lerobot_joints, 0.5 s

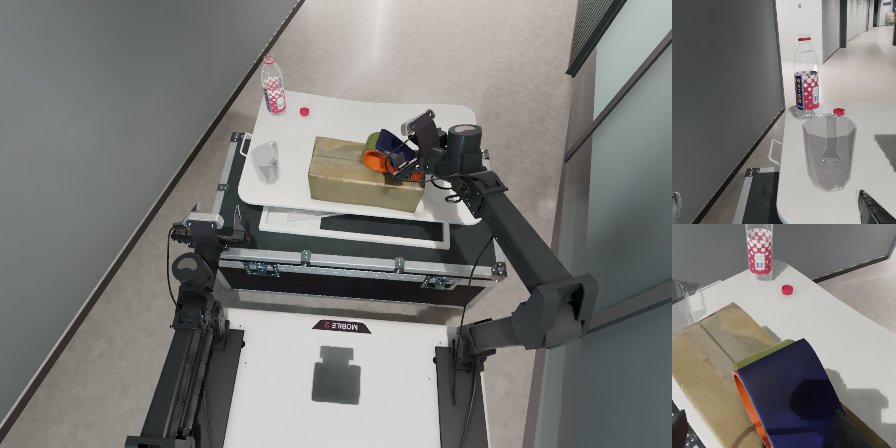R joints 18 80 68 -13 -21 -13, 397 -104 261, 67 62 -42, 69 -72 3, 68. L joints 0 1 0 5 -1 4, 249 309 168, 100 3 3, 3 -100 -7, 88. Camera -187 5 935, 48 3 -88, 8 -100 1
{"right_j1.pos": 18.3, "right_j2.pos": 79.6, "right_j3.pos": 68.0, "right_j4.pos": -13.4, "right_j5.pos": -21.1, "right_j6.pos": -13.1, "right_grip.pos": 77, "left_j1.pos": 0.5, "left_j2.pos": 1.2, "left_j3.pos": 0.0, "left_j4.pos": 5.1, "left_j5.pos": -0.9, "left_j6.pos": 4.2, "left_grip.pos": 100}

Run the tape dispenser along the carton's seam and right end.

{"right_j1.pos": 3.9, "right_j2.pos": 109.9, "right_j3.pos": 111.6, "right_j4.pos": -63.1, "right_j5.pos": -50.8, "right_j6.pos": -57.0, "right_grip.pos": 90, "left_j1.pos": 0.5, "left_j2.pos": 1.2, "left_j3.pos": 0.0, "left_j4.pos": 5.1, "left_j5.pos": -0.9, "left_j6.pos": 4.2, "left_grip.pos": 100}
